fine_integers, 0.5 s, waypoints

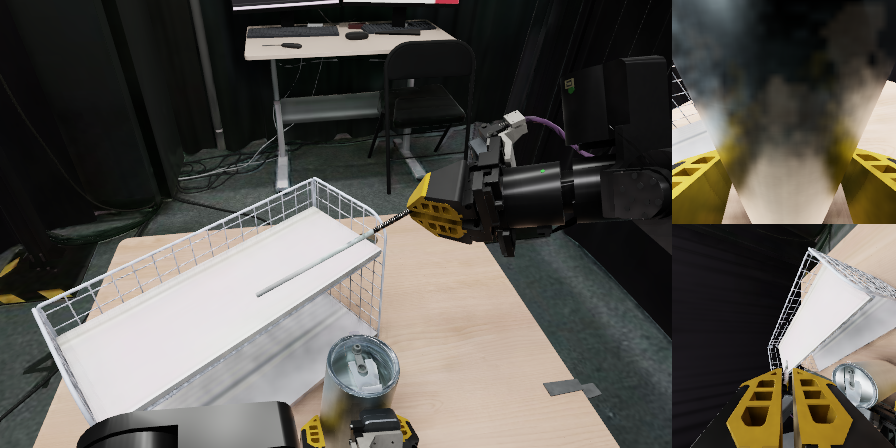R 276 -126 344, 47 81 -35, 2 -40 -92, 5. L 208 -48 55, 100 0 -7, -1 -99 -12, 86. Camera -72 11 595, 79 -11 -60, -14 -99 -1
27639,-12575,34379,-19343,3021,-4968,504,20766,-4783,5501,-22409,1320,-20810,8633

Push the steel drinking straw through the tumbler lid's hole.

21703,-15271,38879,-22839,-1821,-8588,0,20624,-4359,9101,-22285,7994,-21051,6012
